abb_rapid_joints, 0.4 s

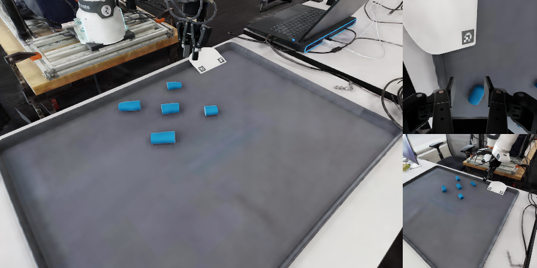R joints 9 3 14 -159 -58 154 -12, 344 116 70, 18 -31 -93, 98 1 19, 41. Camera 926 -347 478, -53 46 -71, 65 76 1
MoveAbsJ [8.8,2.5,14.2,-158.6,-57.6,154.1,-11.6], vmax, fine, tool0;
g_MoveTo 41.3;

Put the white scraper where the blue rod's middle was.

MoveAbsJ [15.1,-0.7,20.0,-162.4,-69.4,155.2,13.5], vmax, fine, tool0;
g_MoveTo 41.6;
